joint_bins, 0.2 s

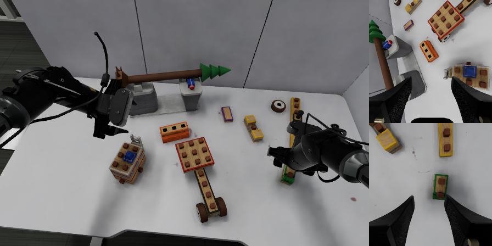R joints 12 95 -53 -12 41 32, 325 -274 89, 25 -7 -97, -24 -97 0, 51. L joints -7 88 -69 -27 52 110, 359 181 207, 34 -40 -85, -89 16 -43, 70. Camera 13 -10 697, 57 6 -82, 11 -99 0

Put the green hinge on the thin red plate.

124 130 133 125 122 132 129 128 128 128 128 128 128 178
